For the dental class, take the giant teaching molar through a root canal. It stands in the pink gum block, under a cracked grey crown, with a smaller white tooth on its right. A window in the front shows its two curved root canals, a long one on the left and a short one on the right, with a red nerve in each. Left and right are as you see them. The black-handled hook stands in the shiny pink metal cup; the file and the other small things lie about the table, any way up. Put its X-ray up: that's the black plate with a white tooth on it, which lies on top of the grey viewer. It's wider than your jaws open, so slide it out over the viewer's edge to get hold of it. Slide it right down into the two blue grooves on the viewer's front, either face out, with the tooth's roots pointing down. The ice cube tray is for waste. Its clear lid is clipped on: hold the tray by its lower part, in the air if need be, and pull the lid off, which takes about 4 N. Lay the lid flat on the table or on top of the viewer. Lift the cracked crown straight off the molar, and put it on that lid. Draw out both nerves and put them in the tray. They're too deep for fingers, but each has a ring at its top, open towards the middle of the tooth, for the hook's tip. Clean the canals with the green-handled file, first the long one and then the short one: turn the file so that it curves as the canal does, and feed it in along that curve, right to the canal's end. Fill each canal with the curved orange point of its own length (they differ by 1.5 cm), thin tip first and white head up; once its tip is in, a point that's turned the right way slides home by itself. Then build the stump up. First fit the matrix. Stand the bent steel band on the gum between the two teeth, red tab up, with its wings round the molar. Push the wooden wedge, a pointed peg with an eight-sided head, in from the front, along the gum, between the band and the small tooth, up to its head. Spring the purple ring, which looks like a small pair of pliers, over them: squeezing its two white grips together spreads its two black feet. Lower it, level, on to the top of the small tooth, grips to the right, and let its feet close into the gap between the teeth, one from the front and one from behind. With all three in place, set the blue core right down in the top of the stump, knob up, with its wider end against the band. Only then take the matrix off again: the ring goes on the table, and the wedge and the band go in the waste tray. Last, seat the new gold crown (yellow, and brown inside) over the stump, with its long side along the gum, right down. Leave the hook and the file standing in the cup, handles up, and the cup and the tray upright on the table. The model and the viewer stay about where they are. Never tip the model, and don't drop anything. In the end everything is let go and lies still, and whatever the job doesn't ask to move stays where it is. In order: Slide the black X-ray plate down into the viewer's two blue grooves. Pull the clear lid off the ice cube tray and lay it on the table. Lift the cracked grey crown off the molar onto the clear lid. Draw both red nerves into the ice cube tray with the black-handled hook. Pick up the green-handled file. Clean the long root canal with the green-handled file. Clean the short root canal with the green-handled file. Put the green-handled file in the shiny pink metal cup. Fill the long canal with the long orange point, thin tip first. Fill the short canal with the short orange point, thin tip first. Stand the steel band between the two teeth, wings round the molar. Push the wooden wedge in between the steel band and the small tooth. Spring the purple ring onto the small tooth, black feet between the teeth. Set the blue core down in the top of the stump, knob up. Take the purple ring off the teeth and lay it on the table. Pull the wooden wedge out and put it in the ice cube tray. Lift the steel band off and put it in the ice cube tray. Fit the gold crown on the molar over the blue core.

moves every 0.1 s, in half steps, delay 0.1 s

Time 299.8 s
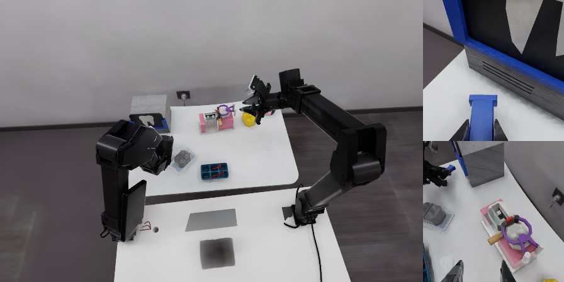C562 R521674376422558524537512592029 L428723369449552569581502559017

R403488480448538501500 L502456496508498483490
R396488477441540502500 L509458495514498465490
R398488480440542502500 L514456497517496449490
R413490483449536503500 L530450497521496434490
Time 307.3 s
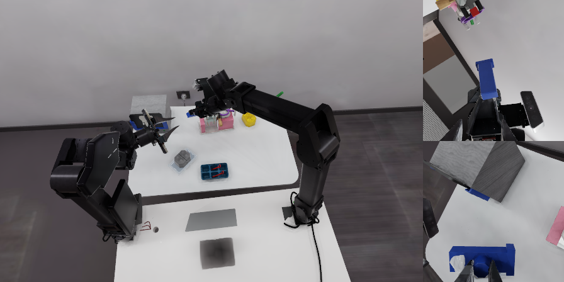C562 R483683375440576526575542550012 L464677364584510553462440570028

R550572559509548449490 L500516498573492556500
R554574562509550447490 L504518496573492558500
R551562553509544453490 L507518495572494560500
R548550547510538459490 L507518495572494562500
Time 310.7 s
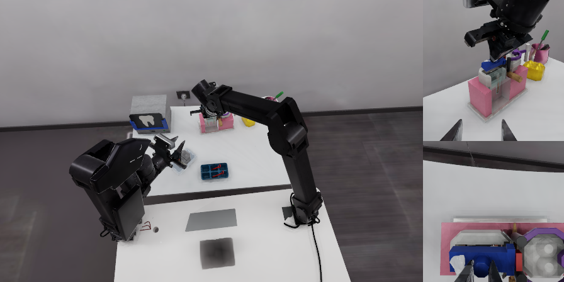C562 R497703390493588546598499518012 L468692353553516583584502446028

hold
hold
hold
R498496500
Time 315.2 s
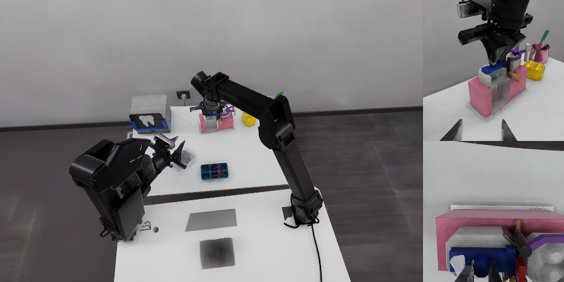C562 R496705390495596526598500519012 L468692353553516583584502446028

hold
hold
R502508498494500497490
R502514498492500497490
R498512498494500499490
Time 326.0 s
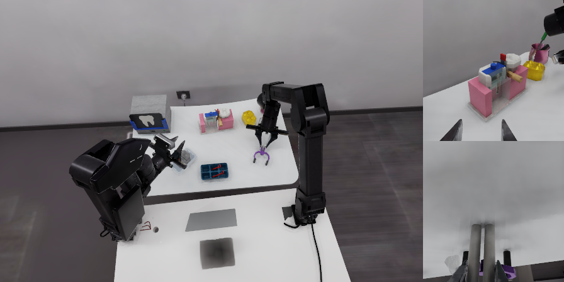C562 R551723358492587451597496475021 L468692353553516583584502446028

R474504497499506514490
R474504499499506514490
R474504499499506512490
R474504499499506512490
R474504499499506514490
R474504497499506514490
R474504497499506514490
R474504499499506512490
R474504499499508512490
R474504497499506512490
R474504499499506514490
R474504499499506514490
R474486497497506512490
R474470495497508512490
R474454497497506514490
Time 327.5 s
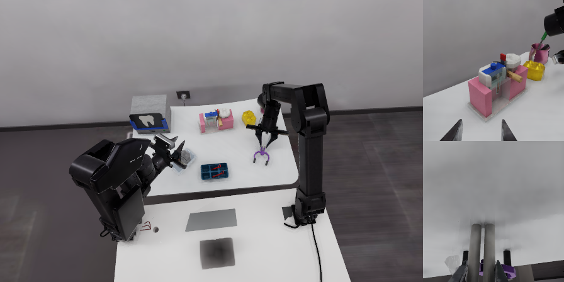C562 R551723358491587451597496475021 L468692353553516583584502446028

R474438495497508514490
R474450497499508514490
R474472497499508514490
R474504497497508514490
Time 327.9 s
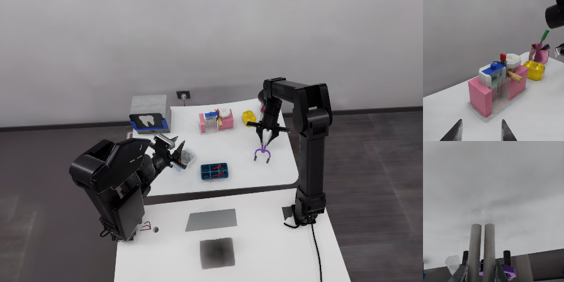C562 R551718358492587452597496476021 L468692353553516583584502446028

R474524497497508514490
R474526497497508514490
R474518497497508514490
R474504499499508514490
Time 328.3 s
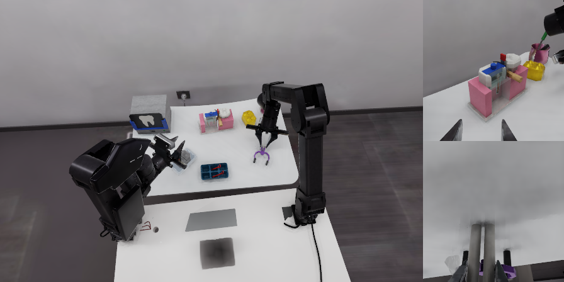C562 R551723358492587451597496476021 L468692353553516583584502446028

R474504499499508514490
R474504497497508514490
R474504497497506514490
R474504497497506514490
R474504497497506512490
R474504497499508512490
R474504497499508514490
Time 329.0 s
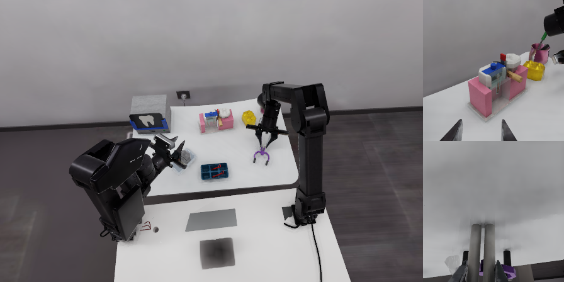C562 R551723358491587451597496475021 L468692353553516583584502446028

R474504499499506514490
R474504499499506512490
R474504499499506512490
R474504499499506514490
R474504499499506514490
R474504499499506512490
R474504499499506512490
R483496504501504508490
R495490512504500504490
R497488512506498503514
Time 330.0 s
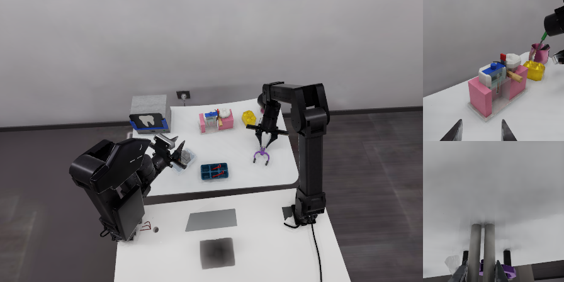C562 R552723358491587451597496475021 L468692353553516583584502446028

R499488514506498501506
R491490509504502504510
R479490504501506510500
R476490502501506514508
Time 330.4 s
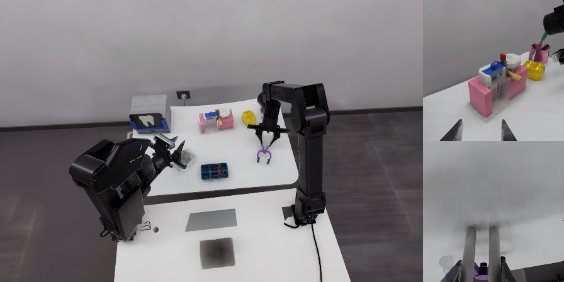C562 R554724359498588453597491479032 L468692353553516583584502446028

R474488501501506514505
R474488501501508514500
R474488503501508514500
R474488503500508516500
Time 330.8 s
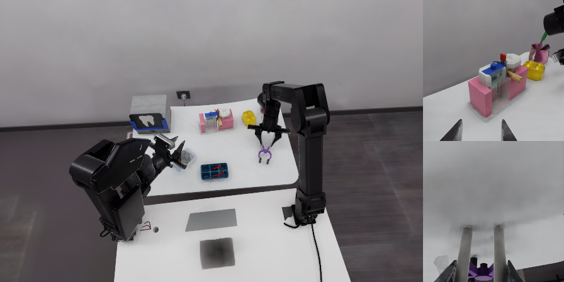C562 R554724360497588453597492478038 L468692353553516583584502446028

R476488500499506514500
R484490498499504508506
R492492497498502504506
R496496498
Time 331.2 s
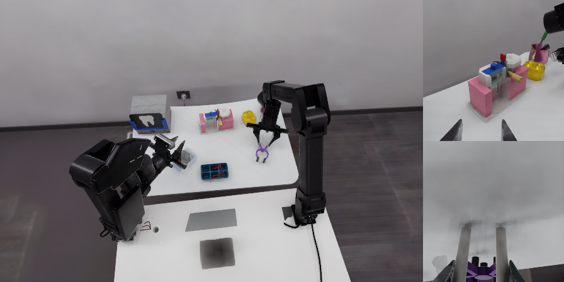C562 R552723360492588454597497476044 L468692353553516583584502446028

R496498498
hold
hold
R500502498500500500505
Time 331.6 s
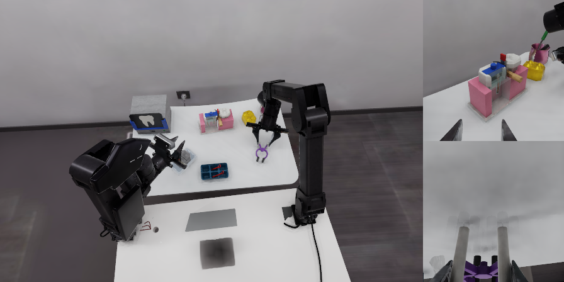C562 R551722360491588453597497476044 L468692353553516583584502446028

R500502498500500500505
hold
hold
hold
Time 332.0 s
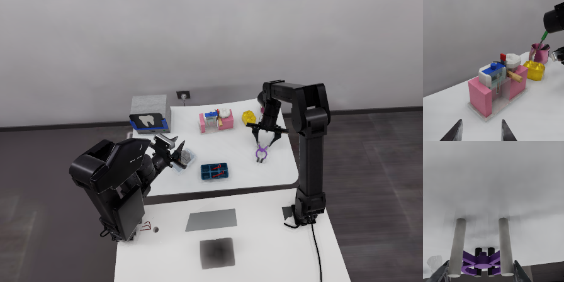C562 R551722360491588453597497476048 L468692353553516583584502446028

hold
R500498500500500500509
R500496500500500500509
R504484504498500500506
R505470507
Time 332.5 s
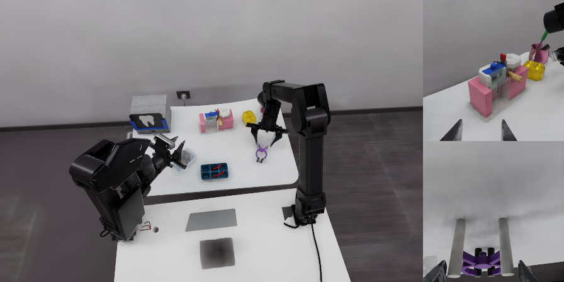C562 R551722360491588453597497476057 L468692353553516583584502446028

R507448515
R506430523500496498500
R493434531516492498478
R483446530528488497478
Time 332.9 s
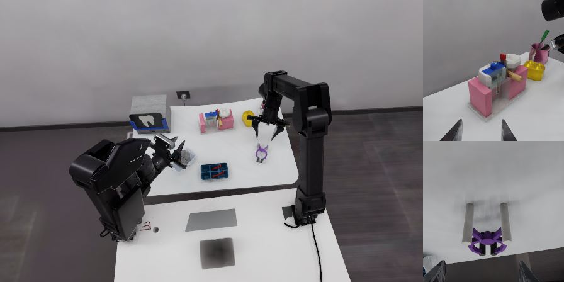C562 R551712365492589456597498477049 L468692353553516583584502446028

R444462533540482498487
R414474536546478499500
R384478539552474499500
R373480542556474500500
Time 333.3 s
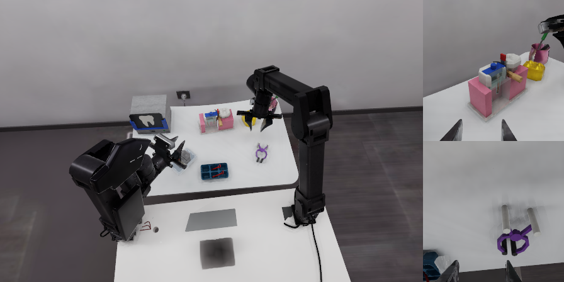C562 R536706370496598480600502492036 L468692353553516583584502446028

R377474544558474500500
R385468545558476502500
R408470539548480501500
R424474533540482500500
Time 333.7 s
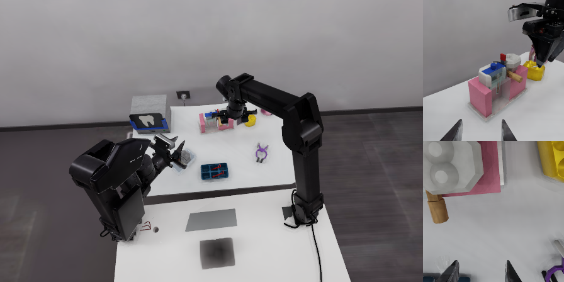C562 R514703375496599512599503512036 L468692353553516583584502446028

R453482523526490499500
R472488517518494500500
R491494513510498499500
R497496512506500501500
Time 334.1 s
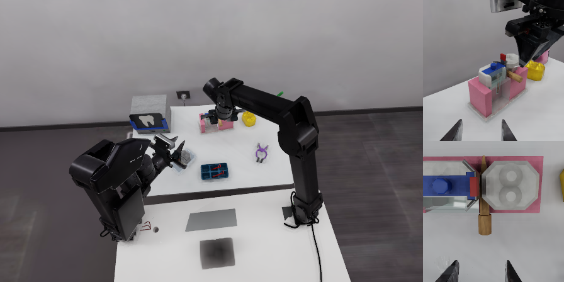C562 R507701377495597522598501518036 L468692353553516583584502446028

R499496510
R499496510
R499496510
R499496510
R499496508
R499498506
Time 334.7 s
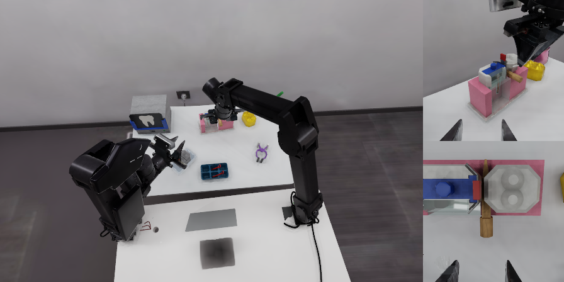C562 R507701377495597523598501518036 L468692353553516583584502446028

R502498504
hold
hold
hold
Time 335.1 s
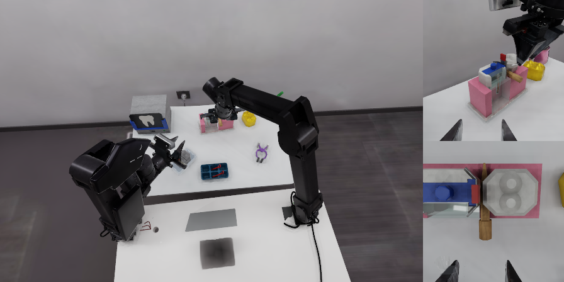C562 R507701378495597523598501517036 L468692353553516583584502446028

hold
R497516506
R497530512502500500500
R498550516
R498560516
R499550512
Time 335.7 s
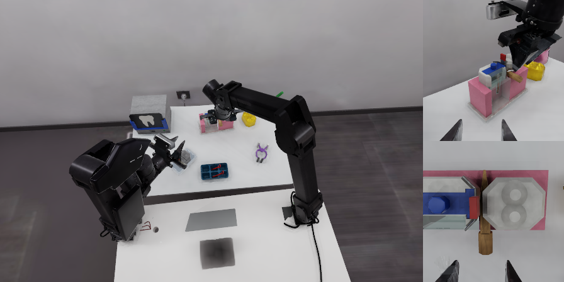C562 R507707380495597525598501517036 L468692353553516583584502446028

R497538508
R498526504
R500524502
R502514498498500498500
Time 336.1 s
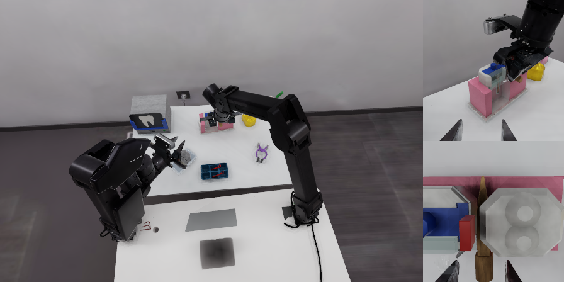C562 R506713382495597525598501517036 L468692353553516583584502446028

R502508496
R502504496498500498463
R502504496498500498463
R502504496498498498478
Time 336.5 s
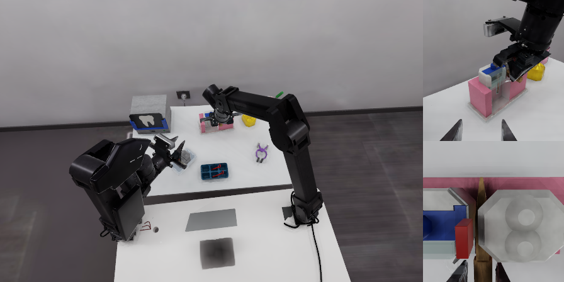C562 R506714382495597525598501517013 L468692353553516583584502446028

R503504494498498498487
R503504494498500498487
R502504496498500500487
R502504496
R500504496
R500504496
R500504496
R500504496
R500502496
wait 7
R501500488 L497498508498510504500
R500498480500500500490 L494496516495520508500
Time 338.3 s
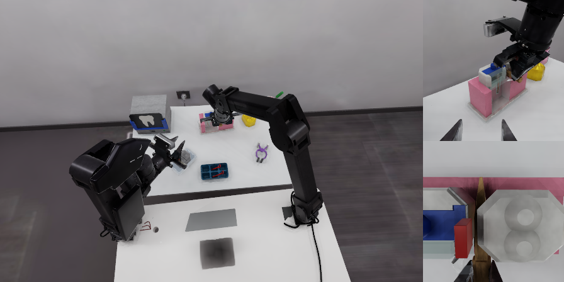C562 R506714382495597526598500518013 L468692353553516583584502446028

R499498470 L487490531491534511500
R499498468502502502490 L480488540489544513500
R501498470 L475486548484552515500
R501496472 L473488548480556516500
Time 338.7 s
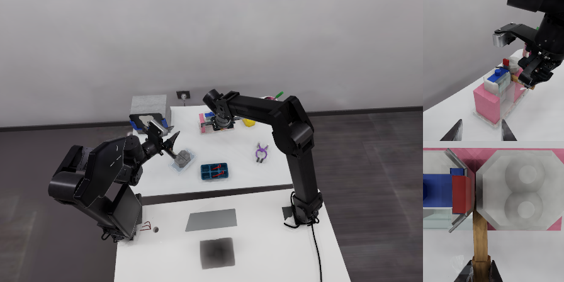C562 R507714376495597525598500518013 L462687364568523569570505429028

R504494458 L474486542481554512500
R508494444500502500490 L477490532483548510500
R503476454500508504490 L484496518485536509500
R497458470501516506490 L489498509487526507500
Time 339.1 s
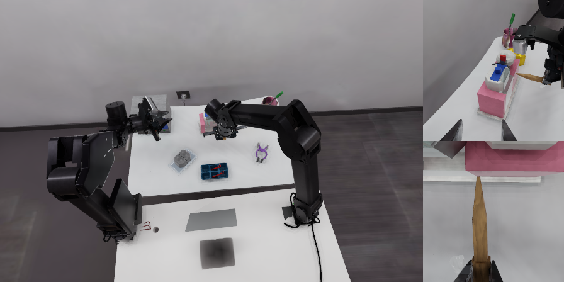C562 R510715364497598521598499517013 L456683374582534546548504412028

R492462479499536510490 L498500500494514501500
R488476479495550512490 L502498496498506498500
R477484474491568511490 L504494496
R465484470491578513490 L504494496
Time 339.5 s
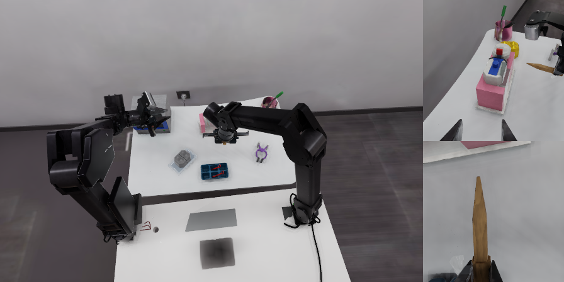C562 R509711357499599516599503490013 L455684375583537542544502410028

R456492461491586511490 L505496494
R456498459491588507490 L505496494
R452498457493590505490 L505496494
R452498455494590503490 L504496496
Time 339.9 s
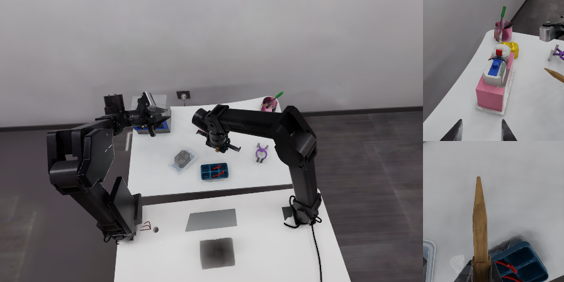C562 R500711347503600508581502442013 L455683375583536541544502410028

R454496455496592500490 L502498498
R456498455498592498490 L502498498
R464502462500590496490
R469506469502586496490
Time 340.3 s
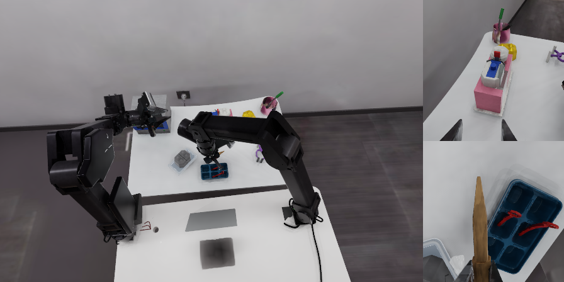C562 R491712337509600502539498408013 L456683374584536541543502410028

R480510484505576494490
R484510494507564495490
R491508505508544497490
R493504509508528501490
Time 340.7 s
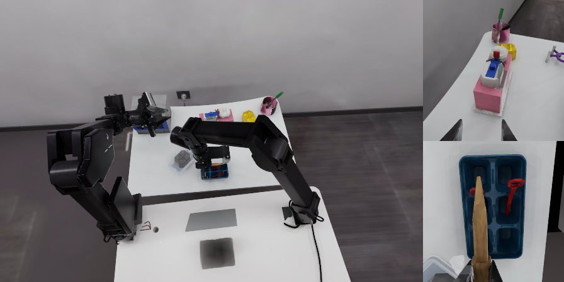C562 R489715335514599499501498400013 L456683374584536541543502410028

R493500511506512503490
R493498511506506503490
R493496511506502503490
R493496511
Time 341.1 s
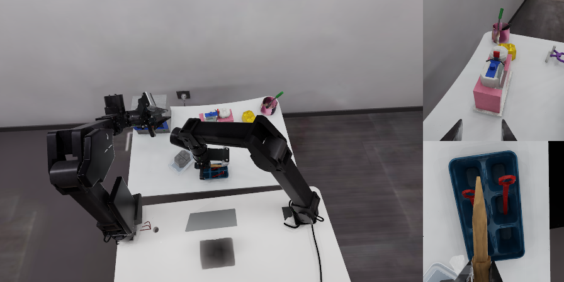C562 R488716335514599499496499400013 L456683374584536541543502410028

R493496511
R493496511
R495496510
R495496508
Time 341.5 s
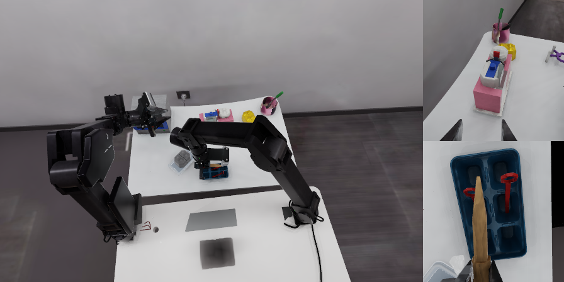C562 R488716335513599500496501400013 L456683374584536541543502410028

R497498506
hold
hold
hold
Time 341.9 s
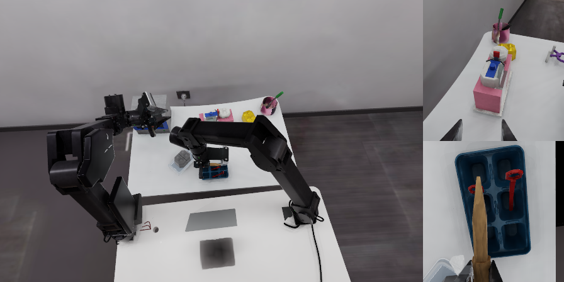C562 R488716336513599501495501400013 L456683374584536541543502410028

hold
R498502504505502507490
R495506506509504515490
R497516506509504515490
R498524504509502513490
R500530500503500506490
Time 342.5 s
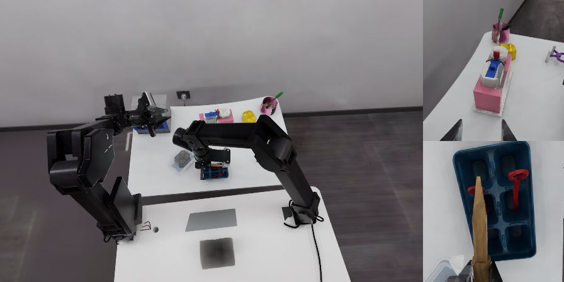C562 R488719336507600505493505400013 L456683374584536541543502410028

R500526498
R498518500
R500516500
R500512498
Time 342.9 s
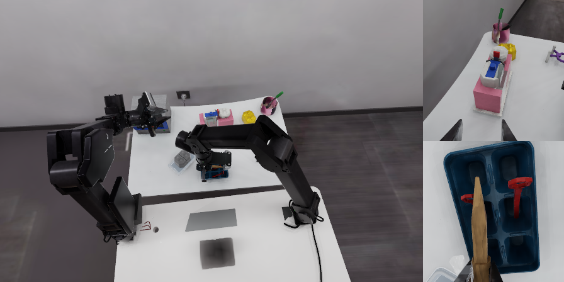C562 R488722336505600506493506400013 L456683374584536541543502410028

R500510498
R500510498
R500508498
R500508498
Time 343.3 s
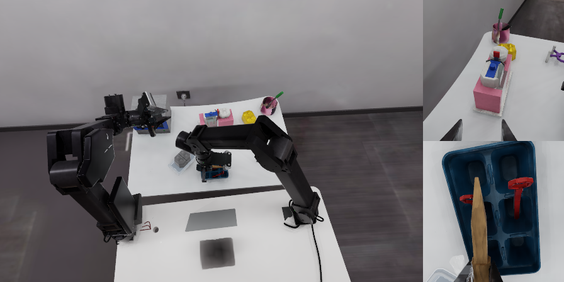C562 R488722336505600506493506400013 L456683374584536541543502410028

R500506498
R500504500
hold
hold
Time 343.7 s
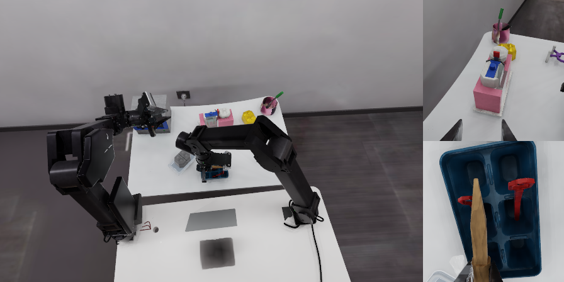C562 R488723336505600506493506400013 L456683374584536541543502410028

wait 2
R500500500498500498514 L515510508498502504506
R500500500500500498506 L529518515497504508506
R502496500 L556534526495510514500
R500490498 L571544533494512518500
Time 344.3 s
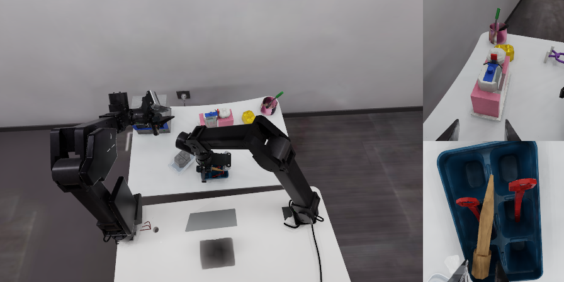C562 R488724336506600505493506400019 L462685377585539536539502408034

R500476496 L595552540494518519500
R503462494498500498500 L606558547494520521500
R500438496498498498500 L598554542494520519500
R496422498498496500500 L585546537494518518500
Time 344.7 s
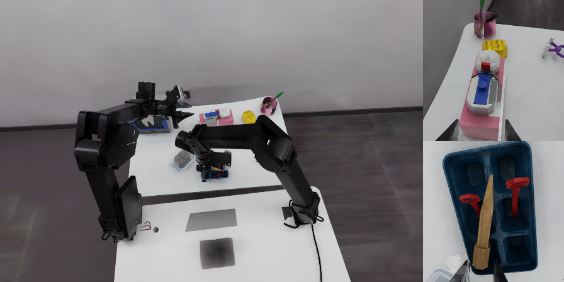C562 R488718336506600505493505400019 L482693385584549522525502403034

R495432508501480510500 L556532528497512512500
R494450516504464517500 L536526518499506508500
R512474543510446519500 L513514511
R527488569514434522500 L499508508
